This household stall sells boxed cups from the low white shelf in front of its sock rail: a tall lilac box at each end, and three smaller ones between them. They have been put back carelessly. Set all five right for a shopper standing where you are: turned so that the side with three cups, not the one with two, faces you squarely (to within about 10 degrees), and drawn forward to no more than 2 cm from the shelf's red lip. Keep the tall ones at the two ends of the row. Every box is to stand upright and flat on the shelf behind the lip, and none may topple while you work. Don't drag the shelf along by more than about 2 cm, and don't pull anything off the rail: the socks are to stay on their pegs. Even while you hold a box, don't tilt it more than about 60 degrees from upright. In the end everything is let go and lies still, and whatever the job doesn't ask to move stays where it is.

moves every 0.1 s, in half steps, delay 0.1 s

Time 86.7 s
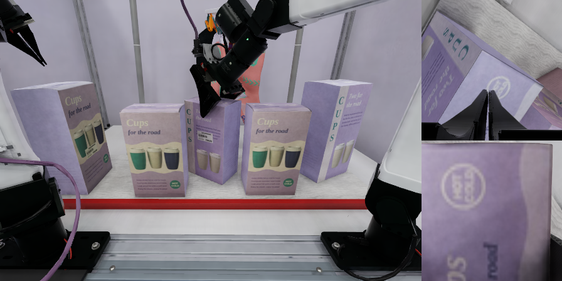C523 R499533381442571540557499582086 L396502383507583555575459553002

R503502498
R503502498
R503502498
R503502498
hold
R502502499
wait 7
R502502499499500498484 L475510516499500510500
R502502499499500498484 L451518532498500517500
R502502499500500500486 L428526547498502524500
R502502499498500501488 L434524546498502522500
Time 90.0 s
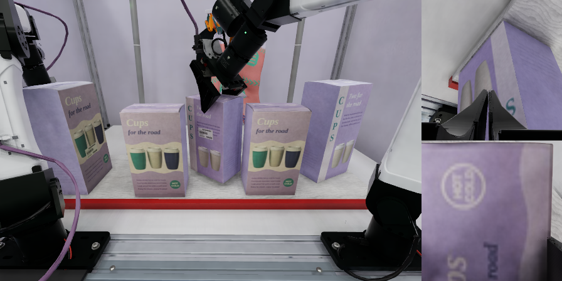C523 R500530380449573546566499575080 L384545390507600507582491557002

R476440543521544520490 L516560454459498489500
R481440543521550520490 L518556446455494486500
R482438542521558520490 L521556440451488482500
R483438539520560523490 L524556433448484477500
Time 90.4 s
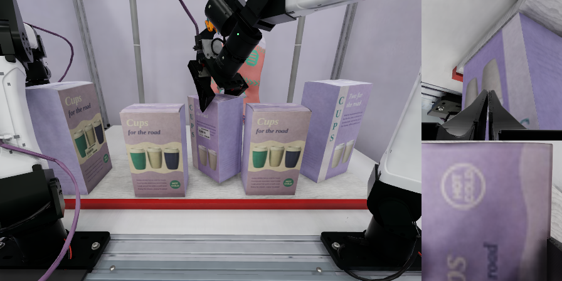C523 R500531381461573557580496560080 L386555384514598488581496559002

R489440538520564523490 L527536455464484477500
R498444538521566520490 L527516471482484476500
R498470522511546512490 L530500488492488482500
R496498505500526504490 L536494498495492482500
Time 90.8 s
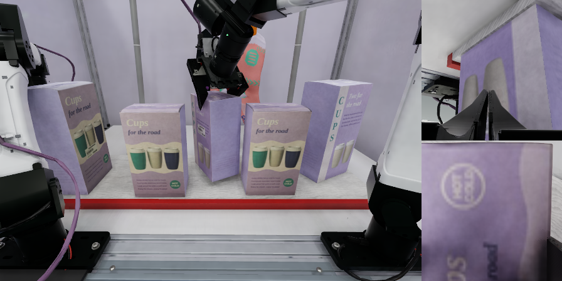C523 R501530382475572565592496539080 L388560380523595479577496564002

R493498504500514504490 L544496505493480483500
R489488509506510506490 L550496511489466481500
R483476514509506508490 L557496516489464481500
R481476515509506508490 L566498520487466482500
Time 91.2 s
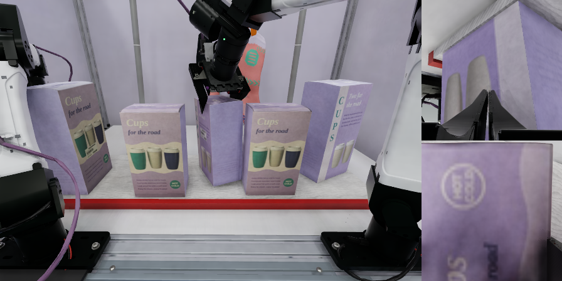C523 R503532380479575563593496536080 L391560382529594482571492570002

R481476515509504508490 L570496523489490488500
R481476515511504508490 L575496522490510494500
R483476514511504508490 L572492522495528498500
R485478513511504508490 L566490520497538502500
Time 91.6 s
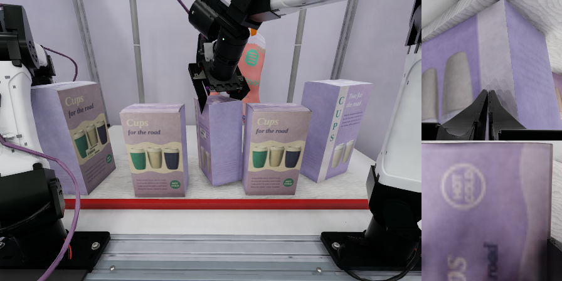C523 R502532380479575563594496535080 L399560386530594482569491572002

R488478516509504508490 L553488513497534502500
R491478517509504508490 L545488511497528504500
R493482516508502507490 L531488506496518500500
R495486512505502504490 L521490500495510498500
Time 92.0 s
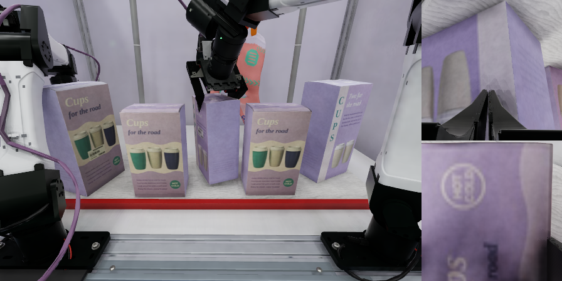C523 R500531381478572565594498534080 L406560389525594479578493562002

R499492507 L495490507496506497500
R502496503 L475490516496506497500
R503502501 L480474530506510503500
R504504500 L492460534516514507500
